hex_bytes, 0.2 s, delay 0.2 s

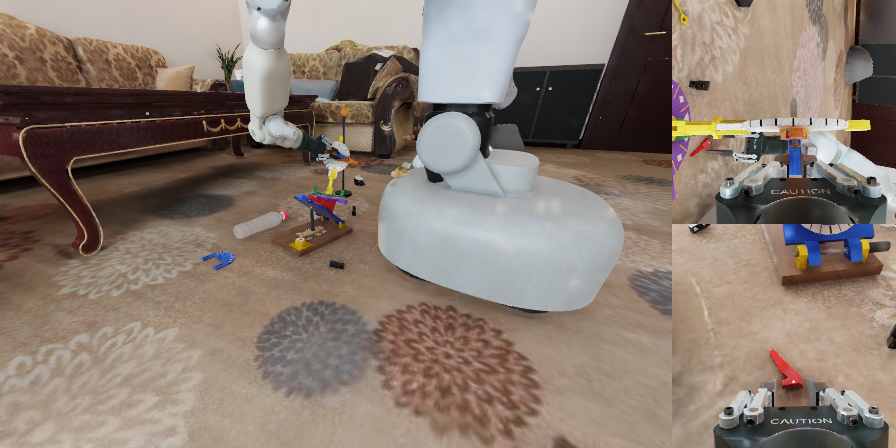R 205 460 1090, -59 70 -39, -56 -2 83, 34. L 13 185 1023, 73 38 57, 25 -92 30, 13. Camera 474, 0 41 91, 100 0 0

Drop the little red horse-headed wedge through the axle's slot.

7EC7FA813800800800A758008008008057F8802FFF
